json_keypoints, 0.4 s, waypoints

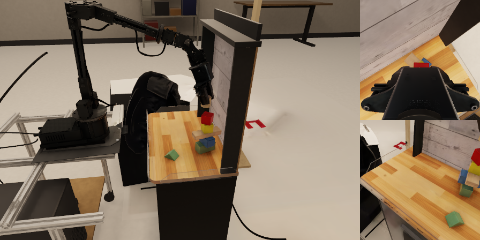R 347 -83 182, 33 -24 -91, -56 -83 2, 28. Camera 165 -673 466, 15 85 -50, 99 -17 0
{"arm": {"points": [307.4, -53.5, 291.5, 360.1, -62.9, 181.5, 333.5, -102.4, 182.4]}}

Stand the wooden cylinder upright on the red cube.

{"arm": {"points": [306.6, -60.0, 284.9, 358.6, -71.4, 175.7, 338.6, -103.0, 175.9]}}
